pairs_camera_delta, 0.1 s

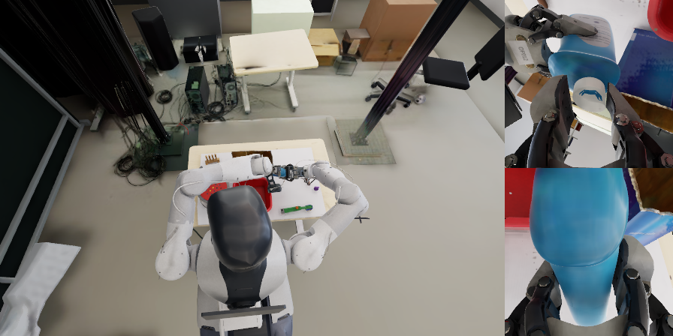R 165 32 1309, -89 7 46, 1 -99 16, 50. L 128 22 1226, 41 13 90, -91 17 39, 34. Camera 1294, 0 -49 -87

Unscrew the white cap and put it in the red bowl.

R: position x=+0 y=+0 z=+0 rotation rx=+0.0 ry=-0.1 rz=-0.1 grip=-41 | L: position x=-1 y=-2 z=+0 rotation rx=+0.3 ry=-0.3 rz=-0.7 grip=-34
